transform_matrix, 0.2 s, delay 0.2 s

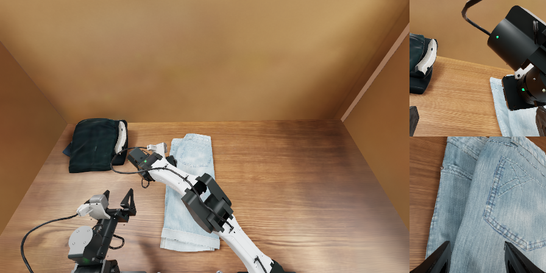R 430 103 91, 67 -23 -70, 5 -93 35, 43. L 242 245 198, 100 -7 -4, -5 -97 24, 93. Camera -41 -67 838, 64 2 -77, 1 -100 -3
right matrix: 0.738 0.049 0.673 0.430 0.272 -0.934 -0.230 0.103 0.618 0.353 -0.703 0.091; gripper: 0.043
left matrix: 0.058 -0.054 0.997 0.242 0.235 -0.970 -0.066 0.245 0.970 0.238 -0.043 0.198; gripper: 0.093

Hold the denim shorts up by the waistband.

right matrix: 0.738 0.049 0.673 0.443 0.274 -0.933 -0.232 0.103 0.617 0.356 -0.702 0.073; gripper: 0.042
left matrix: 0.057 -0.054 0.997 0.242 0.235 -0.970 -0.066 0.245 0.970 0.238 -0.043 0.198
